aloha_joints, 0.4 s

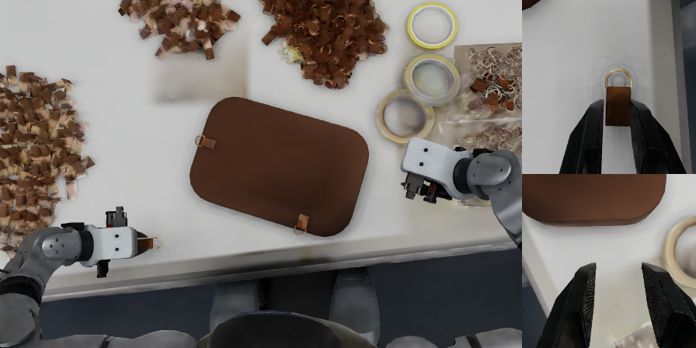R joints -76 -90 84 -7 54 17 48, 262 -183 114, 15 50 -85, 95 -31 -1, 32. L joints -21 97 -67 17 -37 -41 -50, 145 261 37, 5 -56 -82, -100 -9 1, 17. Camera 151 -13 872, 14 8 -99, 2 -100 -8
[-0.359, 1.686, -1.161, 0.294, -0.652, -0.714, -0.868, 0.20, -1.328, -1.576, 1.469, -0.128, 0.945, 0.304, 0.837, 0.38]

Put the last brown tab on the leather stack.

[-0.616, 1.678, -1.042, -0.463, -0.952, 0.289, -0.416, 0.03, -1.328, -1.576, 1.469, -0.128, 0.945, 0.304, 0.837, 0.40]
